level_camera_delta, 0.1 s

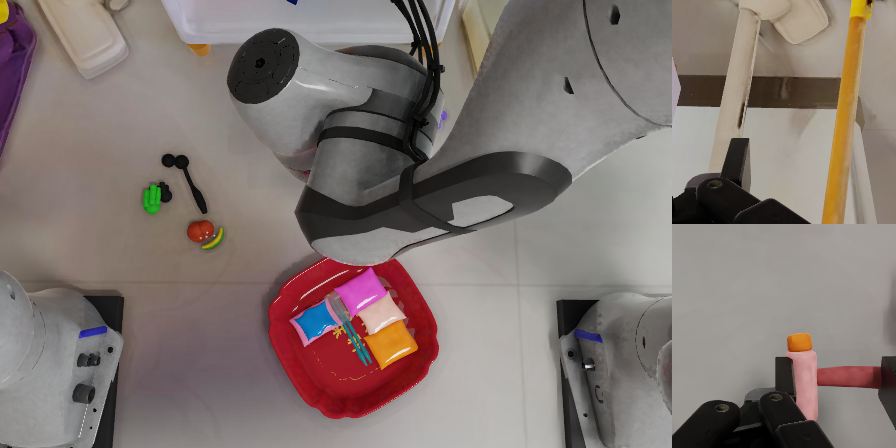R 25 790 204, 26 96 -7, -35 2 -94, 46. L -447 444 367, 1 86 51, -100 2 -1, 89. Camera 860, -1 98 21, 100 1 0

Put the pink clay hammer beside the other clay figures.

R454502502497482498460 L500500500500500500501
